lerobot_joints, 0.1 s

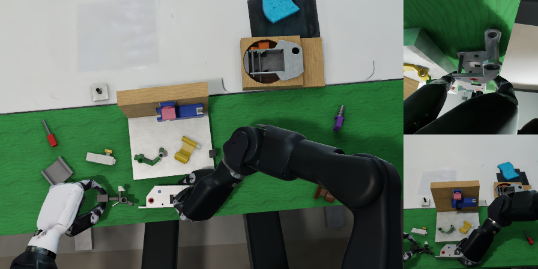R joints -84 -19 113 20 -96 -2 -62, 337 61 27, 19 68 -70, -98 15 -12, 44, tips 6 90 174, 8 152 188, -6 94 121, -25 98 124, -43 98 120. L joints -1 23 12 -36 37 19 -56, 339 218 54, 4 -71 -71, 100 1 5, 15, tips 4 119 162, 5 160 167, 14 113 108, 34 116 106, 51 119 104. Camera 306 23 1218, 13 -1 -99, -5 -100 0
{"right_j1.pos": -83.9, "right_j2.pos": -19.4, "right_j3.pos": 113.1, "right_j4.pos": 19.8, "right_j5.pos": -95.8, "right_j6.pos": -1.6, "right_j7.pos": -62.5, "right_grip.pos": 48, "right_thumb_x.pos": 6.4, "right_thumb_y.pos": 89.6, "right_thumb_z.pos": 174.2, "right_index_x.pos": 7.9, "right_index_y.pos": 152.0, "right_index_z.pos": 187.9, "right_middle_x.pos": -6.4, "right_middle_y.pos": 94.3, "right_middle_z.pos": 120.6, "right_ring_x.pos": -24.6, "right_ring_y.pos": 97.7, "right_ring_z.pos": 123.7, "right_little_x.pos": -42.9, "right_little_y.pos": 98.4, "right_little_z.pos": 120.0, "left_j1.pos": -0.6, "left_j2.pos": 23.5, "left_j3.pos": 12.4, "left_j4.pos": -36.4, "left_j5.pos": 36.5, "left_j6.pos": 19.3, "left_j7.pos": -56.3, "left_grip.pos": 16, "left_thumb_x.pos": 4.4, "left_thumb_y.pos": 119.1, "left_thumb_z.pos": 161.9, "left_index_x.pos": 5.2, "left_index_y.pos": 159.7, "left_index_z.pos": 166.9, "left_middle_x.pos": 13.9, "left_middle_y.pos": 112.7, "left_middle_z.pos": 108.3, "left_ring_x.pos": 34.5, "left_ring_y.pos": 115.7, "left_ring_z.pos": 106.2, "left_little_x.pos": 51.2, "left_little_y.pos": 119.4, "left_little_z.pos": 104.3}

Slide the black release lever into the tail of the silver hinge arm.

{"right_j1.pos": -83.9, "right_j2.pos": -19.4, "right_j3.pos": 113.1, "right_j4.pos": 19.8, "right_j5.pos": -95.8, "right_j6.pos": -1.6, "right_j7.pos": -62.5, "right_grip.pos": 0, "right_thumb_x.pos": 6.4, "right_thumb_y.pos": 89.6, "right_thumb_z.pos": 174.2, "right_index_x.pos": 7.9, "right_index_y.pos": 151.9, "right_index_z.pos": 187.9, "right_middle_x.pos": -6.4, "right_middle_y.pos": 94.3, "right_middle_z.pos": 120.6, "right_ring_x.pos": -24.6, "right_ring_y.pos": 97.7, "right_ring_z.pos": 123.7, "right_little_x.pos": -42.9, "right_little_y.pos": 98.4, "right_little_z.pos": 119.9, "left_j1.pos": -0.6, "left_j2.pos": 23.5, "left_j3.pos": 12.4, "left_j4.pos": -36.4, "left_j5.pos": 36.5, "left_j6.pos": 19.3, "left_j7.pos": -56.3, "left_grip.pos": 0, "left_thumb_x.pos": 4.4, "left_thumb_y.pos": 118.2, "left_thumb_z.pos": 162.2, "left_index_x.pos": 5.2, "left_index_y.pos": 160.3, "left_index_z.pos": 167.0, "left_middle_x.pos": 13.9, "left_middle_y.pos": 112.7, "left_middle_z.pos": 108.3, "left_ring_x.pos": 34.5, "left_ring_y.pos": 115.7, "left_ring_z.pos": 106.2, "left_little_x.pos": 51.2, "left_little_y.pos": 119.4, "left_little_z.pos": 104.3}
